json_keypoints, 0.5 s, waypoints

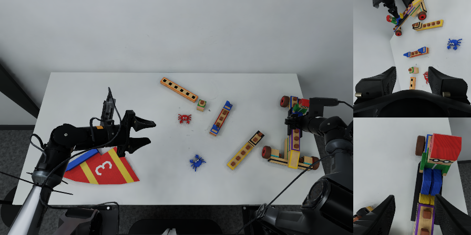R 343 -446 135, 53 -6 -84, -7 -100 3, 51. L 230 92 282, 29 -81 -52, -58 28 -77, 53. Camera -4 14 884, 42 -1 -91, 1 -100 1
{"right": {"points": [278.6, -438.8, 236.1, 345.2, -410.3, 134.0, 340.3, -481.3, 135.8]}, "left": {"points": [194.8, 188.3, 344.1, 208.8, 101.9, 254.3, 250.7, 81.4, 309.9]}}

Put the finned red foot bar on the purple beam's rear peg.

{"right": {"points": [321.8, -305.8, 241.8, 354.6, -264.0, 131.7, 379.0, -303.8, 133.8]}, "left": {"points": [194.9, 188.2, 344.0, 208.9, 101.8, 254.3, 250.5, 81.4, 309.5]}}
